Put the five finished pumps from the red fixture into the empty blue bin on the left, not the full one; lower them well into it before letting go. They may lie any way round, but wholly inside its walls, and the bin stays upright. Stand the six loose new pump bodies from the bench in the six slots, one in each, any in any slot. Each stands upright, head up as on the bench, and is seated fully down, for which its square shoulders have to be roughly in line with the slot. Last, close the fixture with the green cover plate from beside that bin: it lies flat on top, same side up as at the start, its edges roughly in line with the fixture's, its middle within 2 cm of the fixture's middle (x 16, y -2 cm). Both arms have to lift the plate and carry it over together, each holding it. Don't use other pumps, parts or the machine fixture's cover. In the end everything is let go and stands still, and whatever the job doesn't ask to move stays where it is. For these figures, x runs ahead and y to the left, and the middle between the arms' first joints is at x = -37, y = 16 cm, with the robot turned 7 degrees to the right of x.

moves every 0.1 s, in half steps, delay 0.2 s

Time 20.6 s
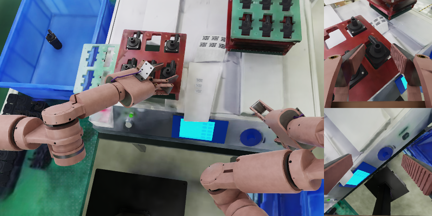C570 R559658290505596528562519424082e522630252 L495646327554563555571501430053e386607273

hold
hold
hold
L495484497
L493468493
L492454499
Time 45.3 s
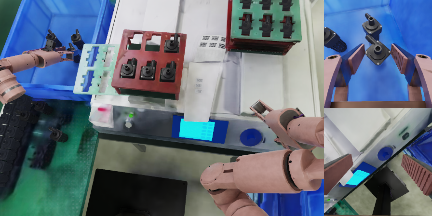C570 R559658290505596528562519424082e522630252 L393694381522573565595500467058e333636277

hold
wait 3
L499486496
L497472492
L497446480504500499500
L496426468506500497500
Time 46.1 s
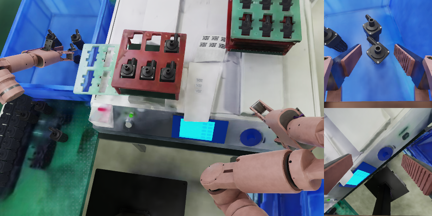C570 R559658290505596528562519424082e522630252 L393688379522573565595500468060e330638274

L497432438515500494500
L498440409525500492500
L491452390519500493500
L484454385513500494500
L482456383511498494500
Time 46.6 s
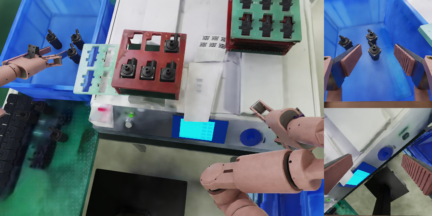C570 R559658290505596528562519424082e522630252 L392672361525561576595501468060e325645261

L482462381510498497500
L485490379506494497500
L488514372500490498500
L493542378494488501500
L498564385492486501500
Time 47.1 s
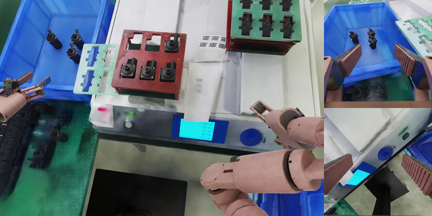C570 R559658290505596528562519424082e522630252 L387665326521554582597501474060e323653230

L498576395490484501500e519490374
L499584403488482502500e526482381
L496578416488484502500
L498568426490488501500
L499546450494490501500e520480441
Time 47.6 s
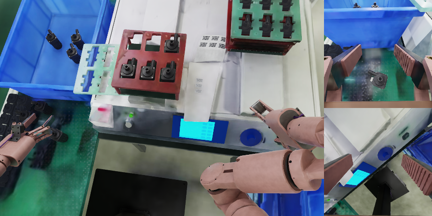C570 R559658290505596528562519424082e522630252 L387684302509560579599501488060e327652206

L500530468494494503500e525480446
L496516484
L499504496
hold
hold
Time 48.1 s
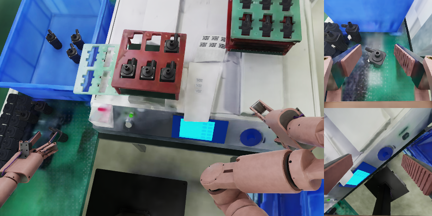C570 R559658290505596528562519424082e522630252 L387691294505563577600501493060e332649196

L499512504502490500500
L499526508502480500500
L499534510500478500500
L499538510500476500500
L499532510500486500500
L501524510
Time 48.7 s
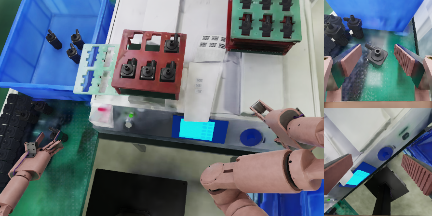C570 R559658290505596528562519424082e522630252 L386698296492563577599500510060e337649197

L499516504
L498508502
L500504500500500500460
L500500500500500500460e495504509
L500500500500500500460e495504509
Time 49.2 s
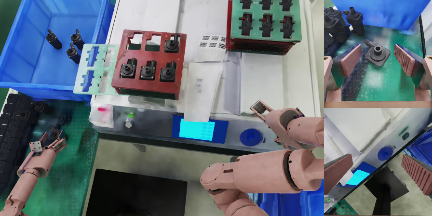C570 R559658290505596528562519424082e522630252 L386701298491563577599500512049e340649199

L500500502500500500460
L500500500500500500460
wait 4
L500486500500506500490
L500472500500510500490
L504450501500520500490
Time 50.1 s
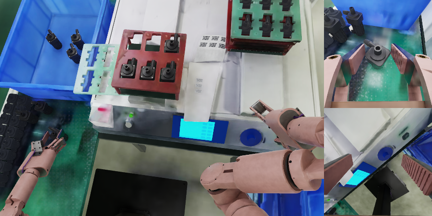C570 R559658290505596528562519424082e522630252 L386700298492563577600501510049e337650200

L506432503500530500490
L528428510500544498490
L549426521500554498490
L561426530500556498490e488516548
L569428533500556500490e510518571
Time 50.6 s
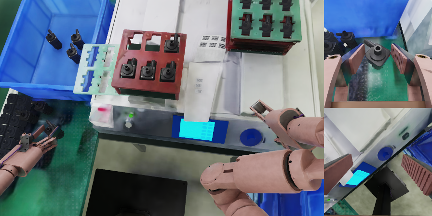C570 R559658290505596528562519424082e522630252 L394682301524564573595501469049e330652207

L572424537500548498490
L576416540500544498490
L579406546502534500490e585498632
L580400550502528500490e600480625
L584396549501522496490
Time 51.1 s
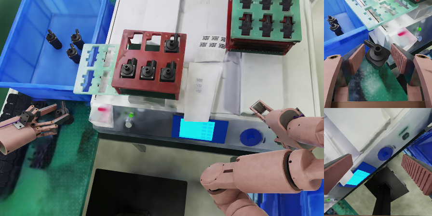C570 R559658290505596528562519424082e522630252 L414661310551565556574501432049e340652234

L580394554504514497490
L584400553502512500490
L588398554502510498490
L593408558504510497490e548418600
L597422559502512498490e530414597
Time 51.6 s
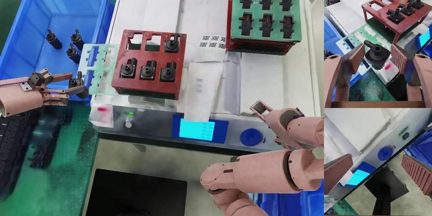C570 R559658290505596528562519424082e522630252 L435637323558565549565500424048e361639260

L596438567502512500490
L602448569502512500490
L607468570502512500490
L609482570502512500490e522402554
L595490561502510500490e518402546
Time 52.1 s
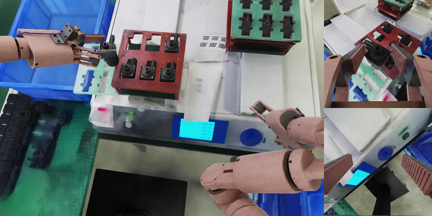C570 R559658290505596528562519424082e522630252 L463623340565564542555500416048e372616279

L581498559502510502490
L558498540500506502490
L536494525500502500490
L518498512
L502498502
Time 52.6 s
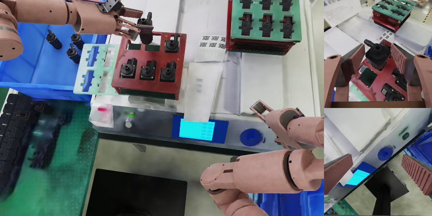C570 R559658290505596528562519424082e522630252 L483623353567564538548500413049e378596286

hold
hold
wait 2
L502510500
L502520500502500498490
L502534498
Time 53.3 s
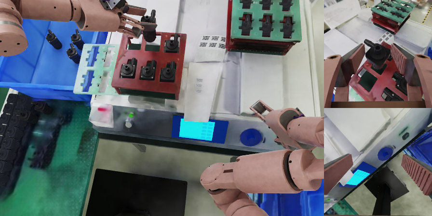C570 R559658290505596528562519424082e522630252 L484623353568563537548500412049e378595285

L501546496502498498490
L500552498
L500558498e484528502
L500556498e482522504
L498554500
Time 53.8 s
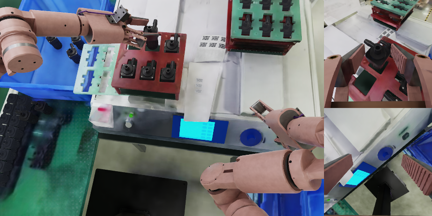C570 R559658290505596528562519424082e522630252 L484635353569561539549501413049e377603284

L498542500
L498534500
L500524500
L500516498
L500508498
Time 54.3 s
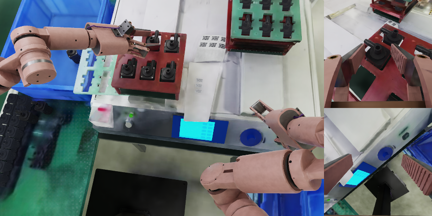C570 R559658290505596528562519424082e522630252 L484646353568562539549500413049e375607283

Le493500507
Le493498507
hold
hold
hold
